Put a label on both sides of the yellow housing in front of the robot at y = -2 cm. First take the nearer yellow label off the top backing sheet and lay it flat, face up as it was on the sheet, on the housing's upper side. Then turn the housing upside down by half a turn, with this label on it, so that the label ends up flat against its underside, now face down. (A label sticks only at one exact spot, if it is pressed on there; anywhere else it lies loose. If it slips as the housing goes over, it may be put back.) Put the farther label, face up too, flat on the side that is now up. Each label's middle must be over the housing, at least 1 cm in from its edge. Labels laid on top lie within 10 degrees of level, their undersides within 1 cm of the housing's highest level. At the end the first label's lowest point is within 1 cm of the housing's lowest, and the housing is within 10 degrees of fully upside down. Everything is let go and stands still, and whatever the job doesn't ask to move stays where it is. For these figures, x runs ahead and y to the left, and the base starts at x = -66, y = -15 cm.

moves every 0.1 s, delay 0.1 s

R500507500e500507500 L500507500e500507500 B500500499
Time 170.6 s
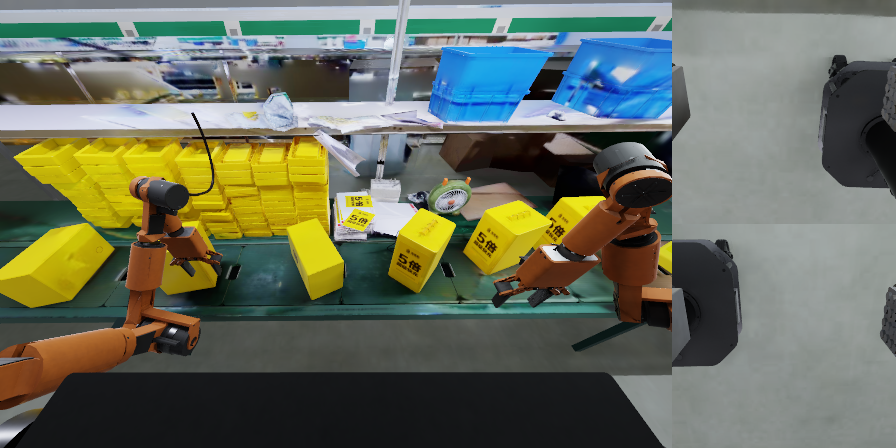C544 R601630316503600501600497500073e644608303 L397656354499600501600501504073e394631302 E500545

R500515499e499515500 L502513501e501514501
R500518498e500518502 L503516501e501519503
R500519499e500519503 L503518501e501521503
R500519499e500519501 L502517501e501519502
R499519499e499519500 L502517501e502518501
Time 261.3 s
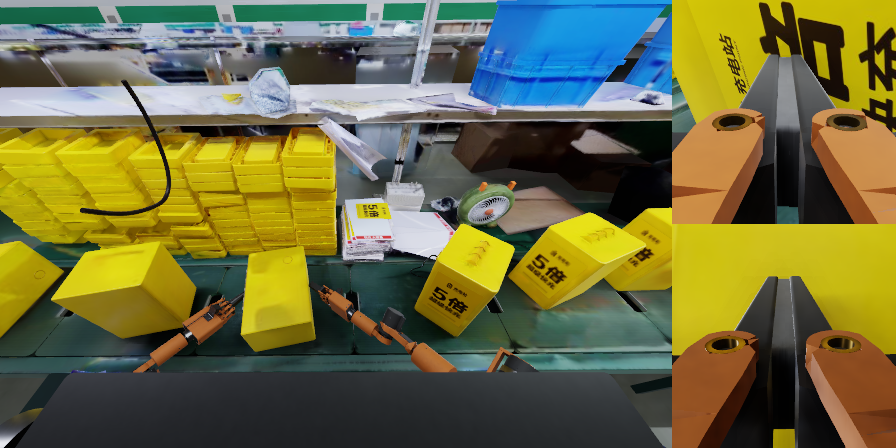C545 R476702368426518565518598494000e585650267 L414700356554525580581511442000e362640221 E500545

R514499500501500499500 L516498501500501499500
R511499500 L514498501
R511499500500501499500 L513499501501502499500
R513499500 L516499501
R514500499500500499500 L517498502501502499500
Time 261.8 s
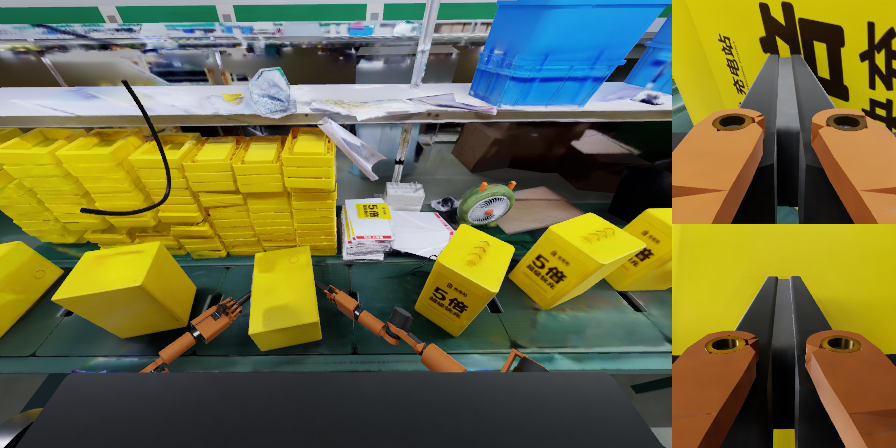C545 R482702368427518565519598494000e592650266 L420700356555525580580510441000e364642223 E500545

R514500500500500498500 L517498501
R514499500 L517498501500501498500
R514499500 L517498501
R513500500500500499500 L516498501501502498500
R513500500500500498500 L516499501
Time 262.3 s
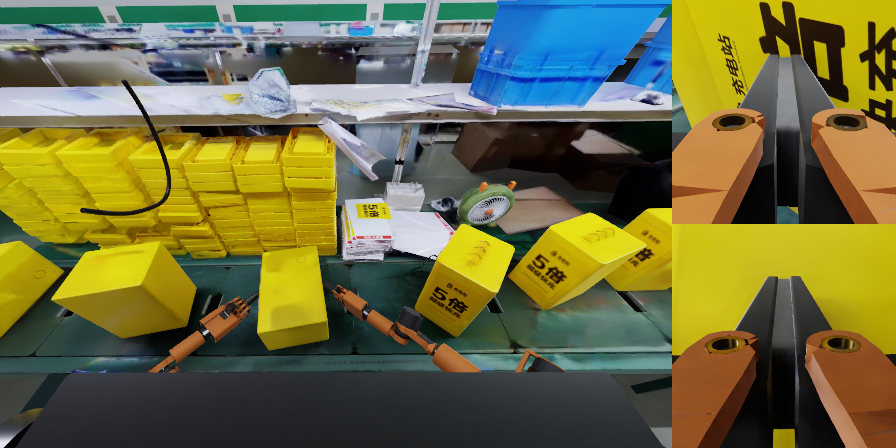C545 R489702368427520566522597494000e600650266 L427700357557523579580508440000e368644224 E500545

R514500500 L517499502
R515500500501501499500 L517498502501502499500
R513499500 L516499501
R512499499500500499500 L516498501500502499500
R514499500 L517498501
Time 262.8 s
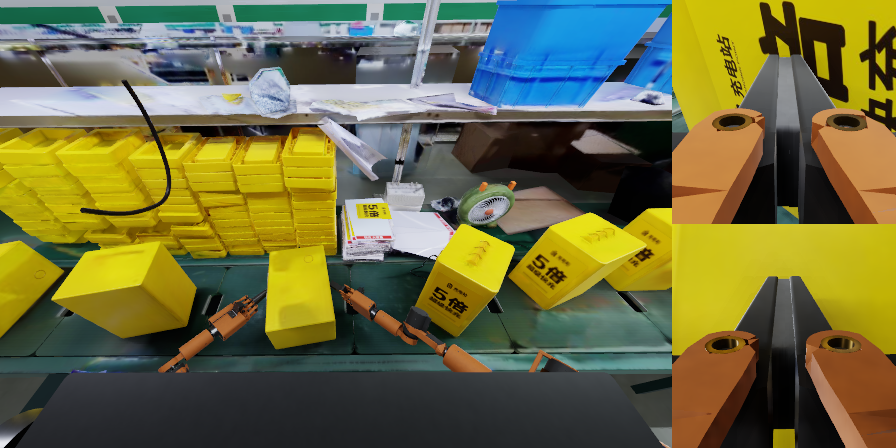C545 R495702369428521566524597494000e606650265 L434700358558522578579508439000e370646226 E500545

R514500499500500498500 L517498501501501498500
R513499500 L516498501
R513500500 L516498502501502499500
R514500500500501499500 L517499502e504502507
R514500500 L517498502501502498500
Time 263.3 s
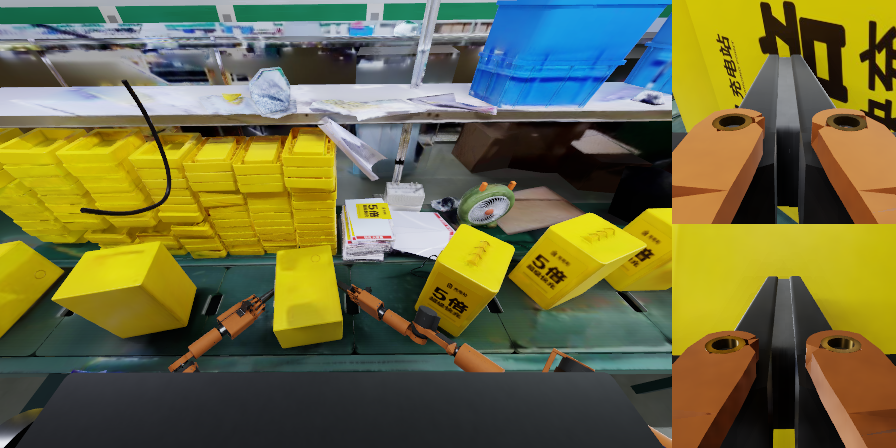C545 R503702369429523567526596494000e613649266 L441700359560521577578507438000e374647228 E500545

R513500500500500499500 L516498501
R513499500501500498500 L516498501
R514499500 L517498501500502499500
R514500499 L517499501
R513500499500500499500 L515498501501501499500
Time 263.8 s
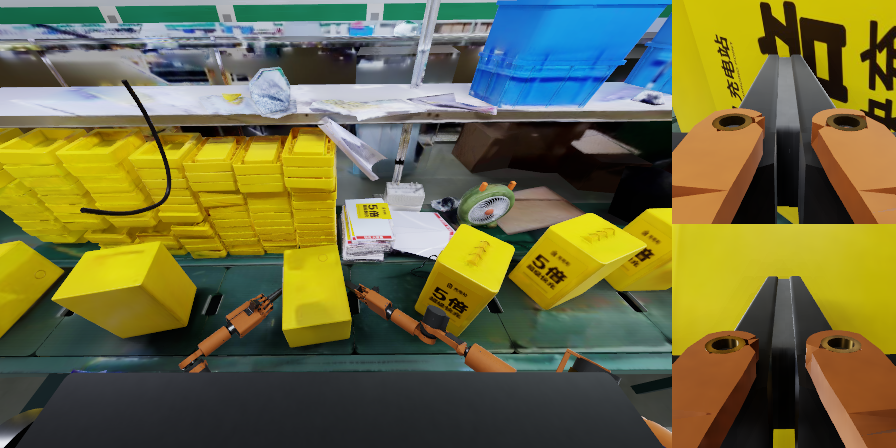C545 R510701369430524567528596495000e619647265 L448700360562519576577505436000e377649231 E500545

R513499500 L516498501501501498500
R514499500500501499500 L517499501
R514500500 L518498502501502499500
R513500500500500499500 L516498501
R513500500500500498500 L516498501501502499500
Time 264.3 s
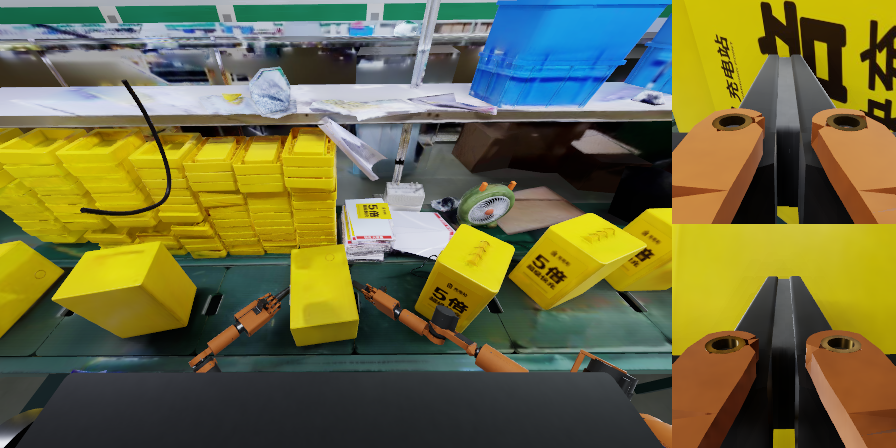C545 R517701369431525568530595495000e624646264 L454701361563518576576504436000e381650233 E500545

R514500499 L517499501
R514499500 L517498502500501499500
R513500500500501499500 L516498501500502498500
R511499499 L514498501
R510499499500500499500 L513498501
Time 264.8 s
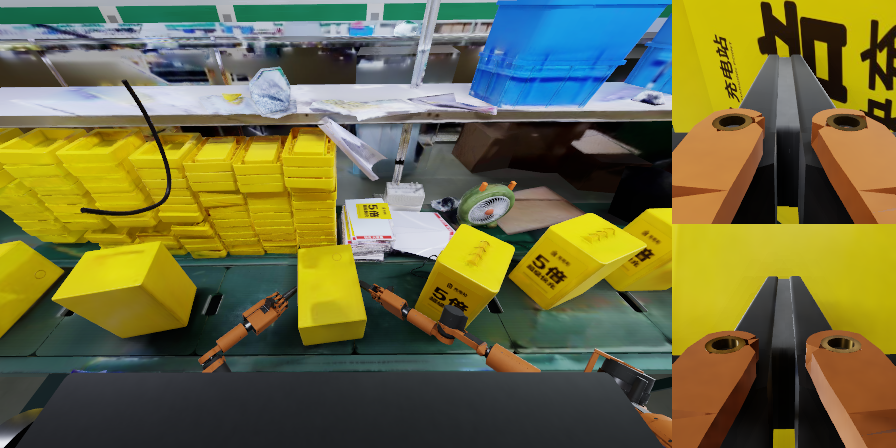C545 R524701369432527568532594494000e630644264 L462701362565517574575502434000e385651235 E500545

R510500500 L513498501
R509500500 L512498500501501499500
R507500500500500499500 L510498500
R506499500 L510498500
R506499499e503500495 L509498500
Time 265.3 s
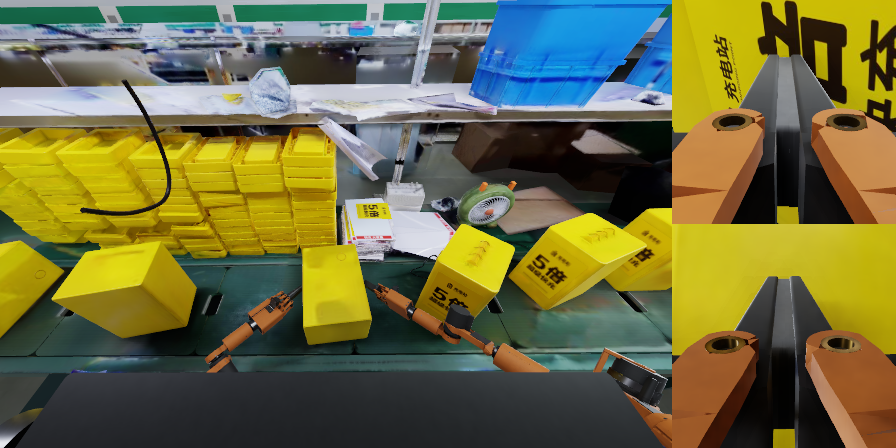C545 R528701369433528568533594494000e633642264 L466701363565516574575501434000e387652236 E500545

R506499499e502501495 L509499500501502499500
R505500499 L509499500
R505499500500501499500 L508498500
R504499500 L507498500
R503500500 L506498500
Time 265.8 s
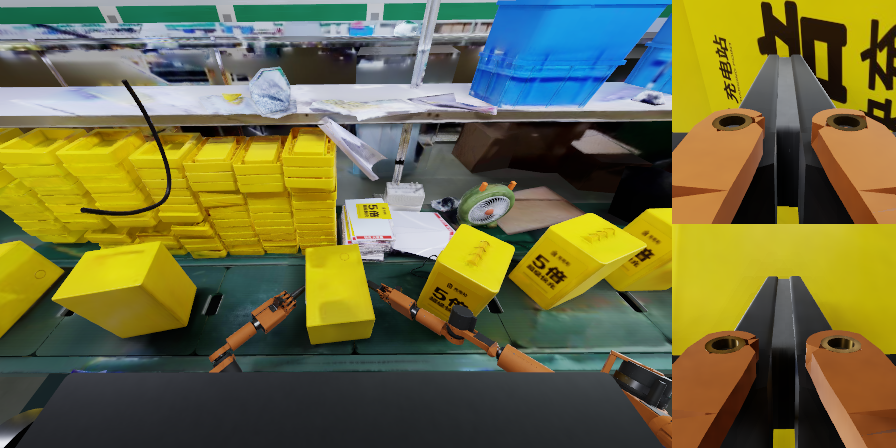C545 R531701369433529569534594494000e635642263 L468701363566515573574501433000e389652237 E500545

R503500499 L506498500
R502499499 L506498500
R503500500 L506498500
R503500500 L506499499
R502499500 L506499499
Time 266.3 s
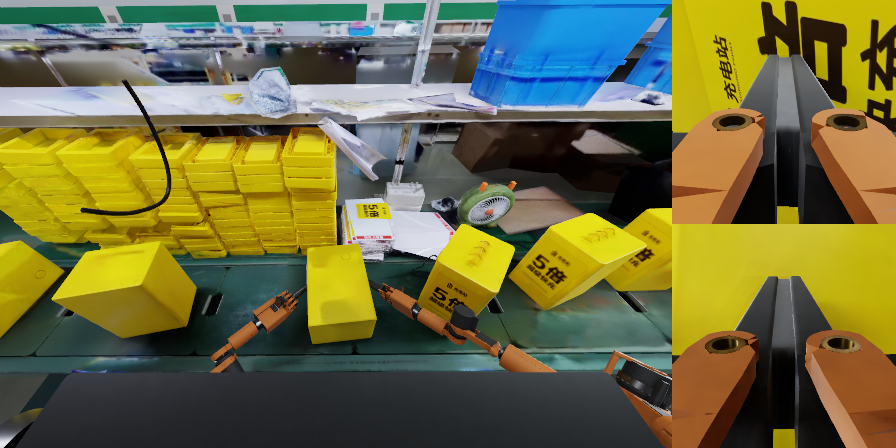C545 R532701369433529569534594494000e636641263 L470701363566515574574501433000e390652238 E500545

R502499500 L506498500501501499500
R502499499 L506498500
R502499499 L506498499
R502500499 L505498499
R502500500 L505499499
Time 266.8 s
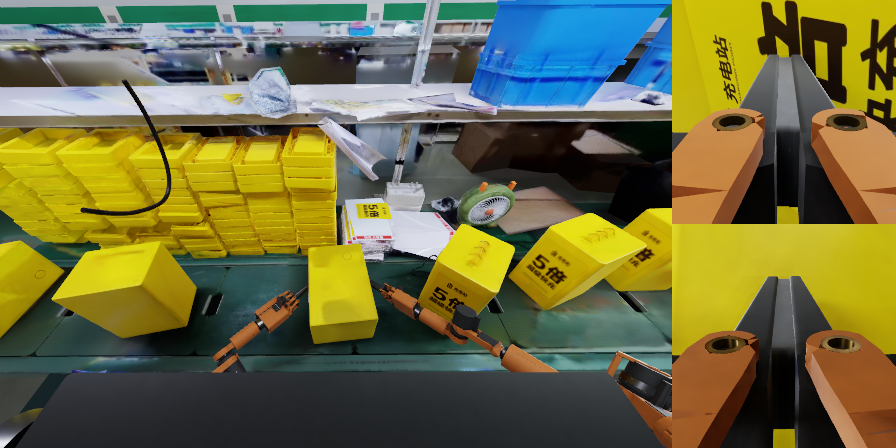C545 R533701369434529569534594494000e637641263 L471701364566514573574501433000e391653238 E500545

R502499500500500499500 L505499499
R502499499 L505498500
R502500499 L506498500
R502500500 L505498500
L504499499
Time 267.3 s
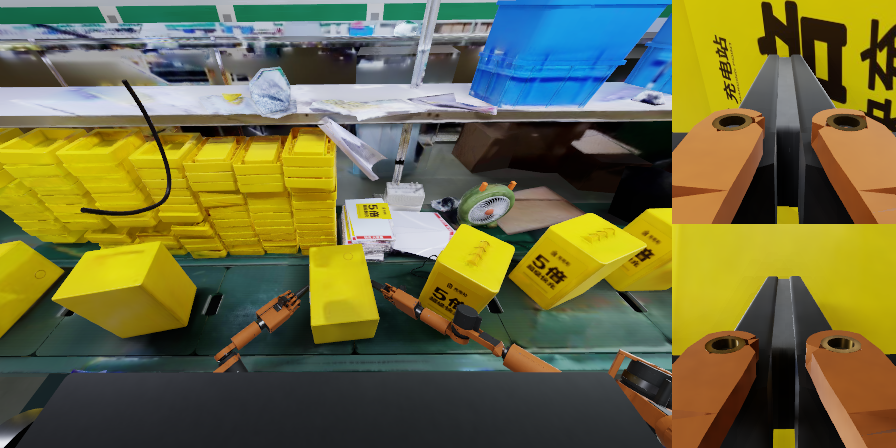C545 R534701369434530569535593494000e638640263 L472701364566514573574500433000e392653238 E500545

L504499499
L503498499
L503498499
L503499499
L503498499
L504498499
L504499499
R499499499 L503498499
R497498499 L504498499
R494494499 L501499499
R492490499 L499498499
R490489498 L497498498
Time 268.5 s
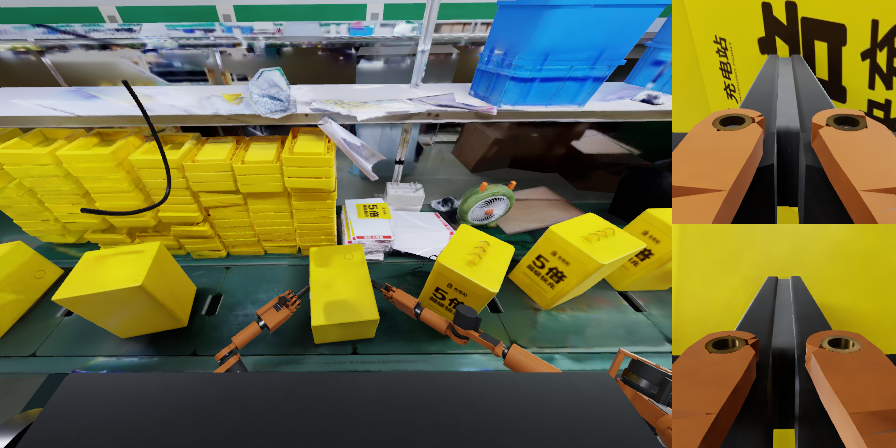C545 R534701369435531570537593493000e638640264 L472701364567514573574501433000e391653238 E500545

R489488497 L495499498
R489487498 L494499499
R489487499 L494499499
R488487498 L494499498
R488487498 L494499498
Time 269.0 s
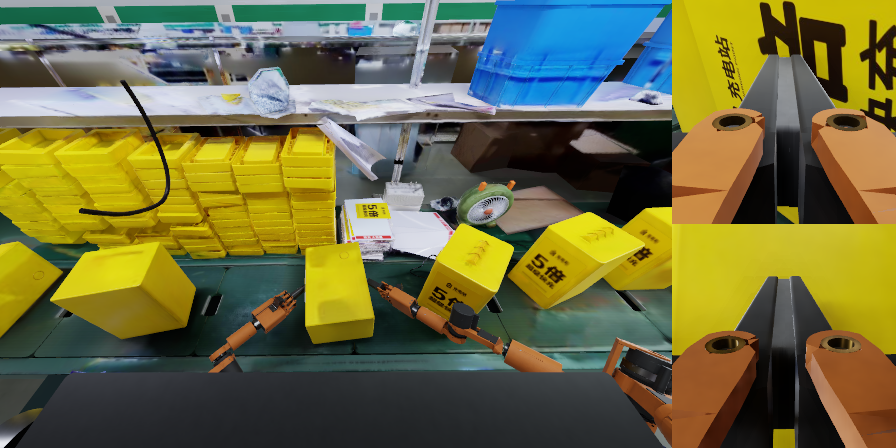C545 R530696369435531570537593493000e640638268 L467701363566514573574501433000e389652238 E500545

R488487498 L494499498
R490490498e498500501 L497499499
R490491498e497502500 L497499499
R488489498 L495499498
R486488498 L494500498
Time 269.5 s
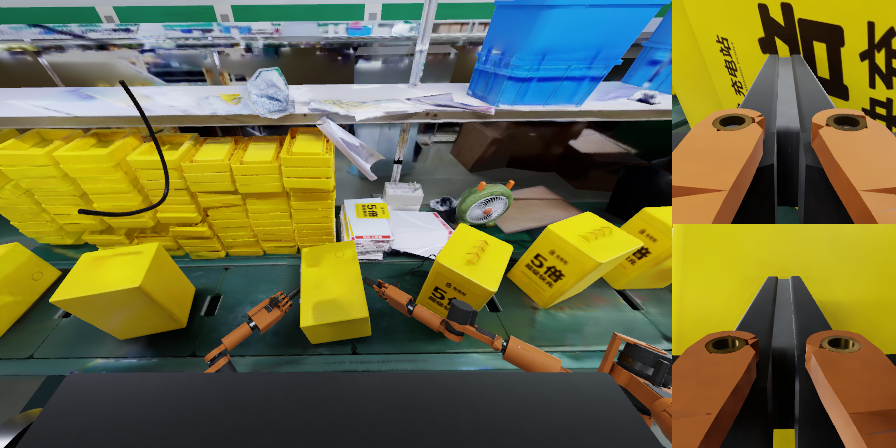C545 R525691368435531570537593493000e640637270 L464701363566514573574501433000e386652238 E500545

R486487498 L494500498
R489491498 L497500499
R490492498 L498500499
R489492498 L497500498
R488491498e494504498 L496500498
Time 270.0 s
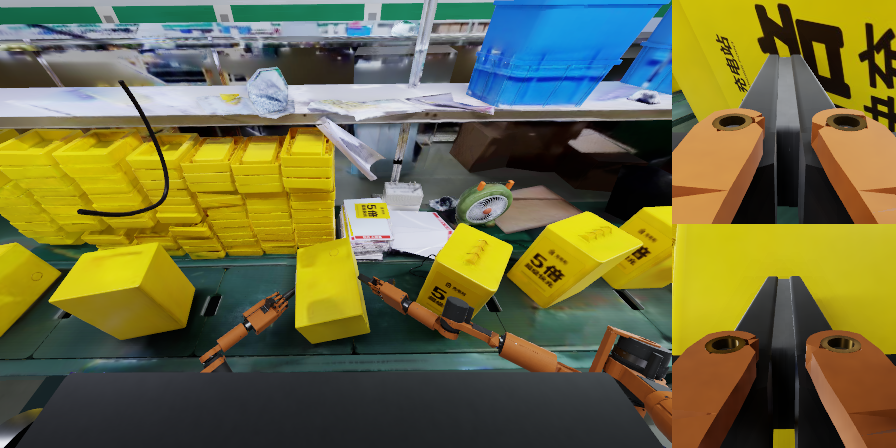C545 R521687368435531570537593493000e639636273 L460702363566514573574501433000e384651238 E500545

R489492498e494505496 L497500498
R490493497 L498500498
R491493498 L499499499
R493494498 L499499499
R493495498 L500499498
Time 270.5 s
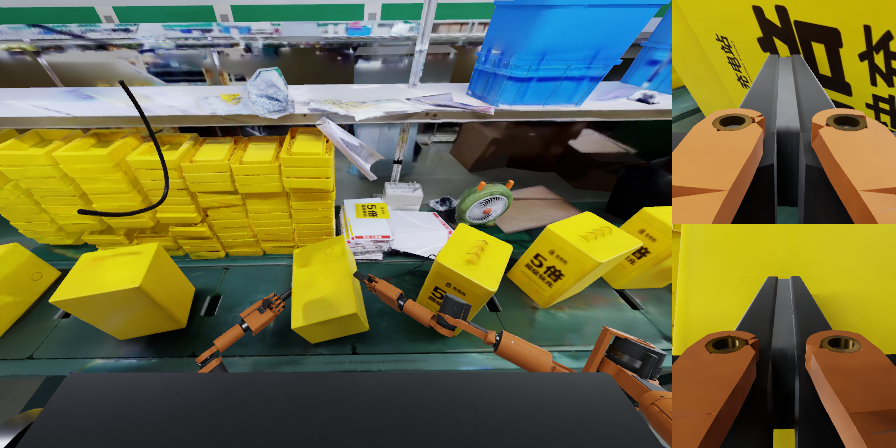C545 R517684368435531570536593493000e636637273 L457703362566514574574501433000e383651238 E500545

R493495498 L500499498
R493495498e495505495 L500500499
R493496498e494506494 L500500499
R494496499 L500499499
R494496499 L501498499
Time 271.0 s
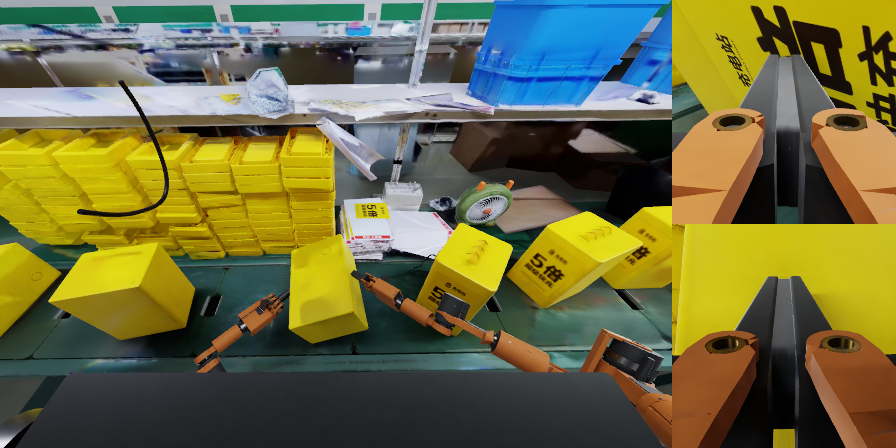C545 R515682368435530569537593494000e635638273 L456704362566514574574500433000e382651238 E500545

R494497498 L501498499
R495496498 L501499499
R495496499 L501499499
R495497499e496504495 L501498499
R496497498e496505493 L501498499
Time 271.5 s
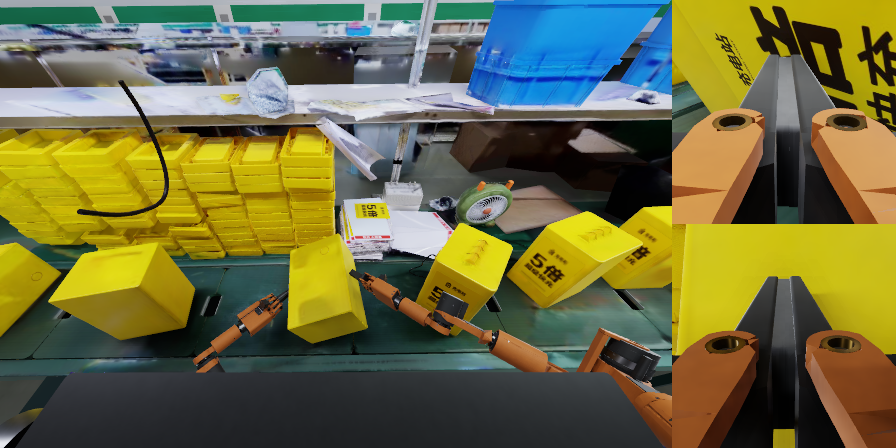C545 R513681368435530569537593495000e634639273 L455704362566515574574501433000e382650238 E500545

R496498498 L502498498
R496498498 L502498499
R496497498 L501499499
R496497499 L502498499
R495497499 L501498499
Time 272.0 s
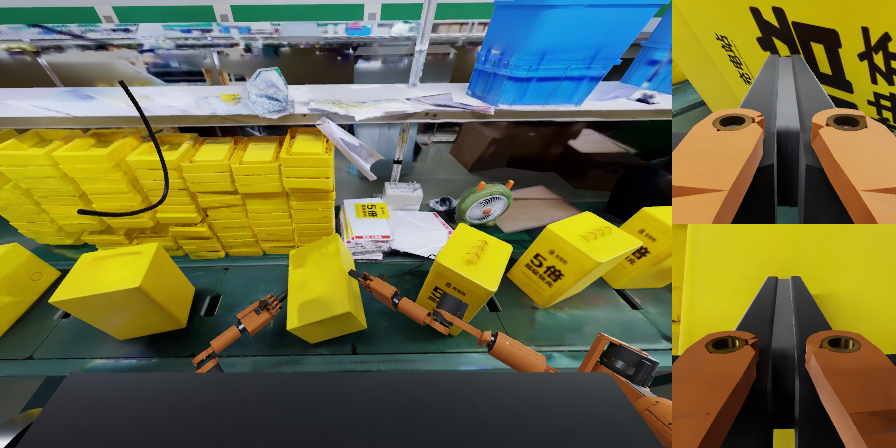C545 R513680368435530569537593494000e633640271 L455704362566515574574501433000e382650238 E500545

R495498499 L501499499
R496498498e496504495 L502499499
R496497498e496504494 L502498499
R496498498 L502498499
R497499499 L502498499
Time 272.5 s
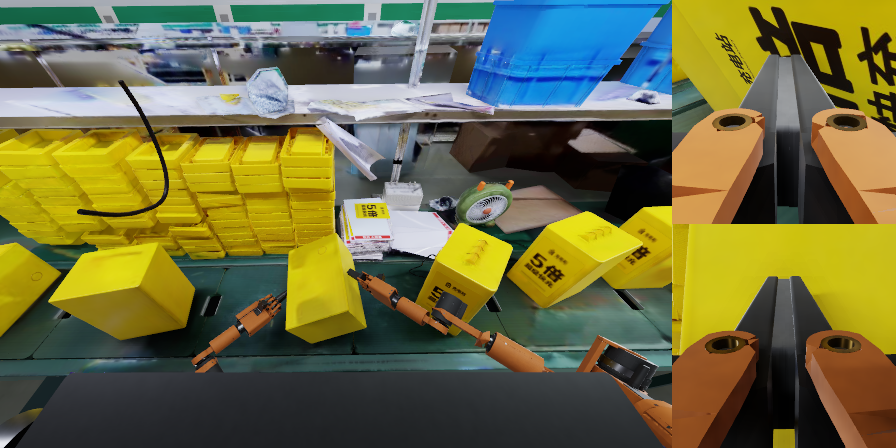C545 R511679368435530569537593495000e631641270 L454705362566515574574501433000e381650238 E500545

R498499499 L502497499
R498499498 L503498499
R498499499 L503498498
R498499499 L503497499
R498499498 L503498499
R498499499 L503498499
R498499499 L503497499
R494496498 L500499499
R490494498 L497500498
R487493497 L496500498
R486493497 L496501498
